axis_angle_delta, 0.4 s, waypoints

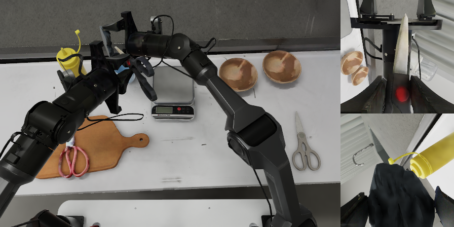R 472 164 250, 36 87 -33, -53 -10 -84, 74. L 338 99 343, 79 -44 -43, 52 11 85, 27. Camera -3 -4 863, 39 1 -92, -1 -100 -1

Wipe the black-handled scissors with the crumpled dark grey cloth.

right position: -0.8 -3.8 -1.5; rotation: -0.13 0.98 0.14 6.7; gripper: 3.3
left position: 0.0 0.0 0.0; rotation: 0.89 -0.36 -0.27 0.1; gripper: 0.0
